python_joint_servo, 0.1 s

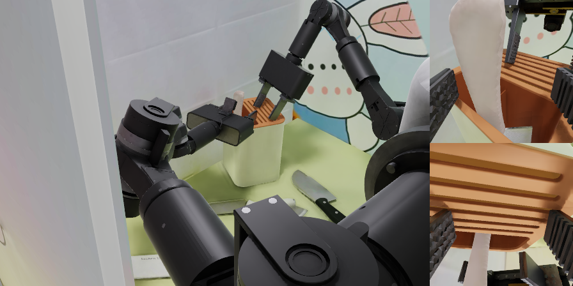R joints -53 95 114 -82 14 116 92, 631 -262 213, 12 50 -86, -98 21 -1, 65. L joints 2 105 -153 38 -37 24 114, 653 -189 223, 28 -95 -17, -96 -28 -3, 69. Camera -128 598 895, 61 -55 -57, -67 -75 0
right.servo_j([-0.932, 1.659, 1.987, -1.423, 0.251, 2.018, 1.599])
right.gripper.move(0.065)
left.servo_j([0.033, 1.834, -2.665, 0.660, -0.649, 0.418, 1.981])
left.gripper.move(0.069)

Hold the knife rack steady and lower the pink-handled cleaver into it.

right.servo_j([-0.930, 1.655, 1.979, -1.415, 0.247, 2.019, 1.592])
left.servo_j([0.031, 1.834, -2.662, 0.665, -0.649, 0.414, 1.979])
left.gripper.move(0.070)
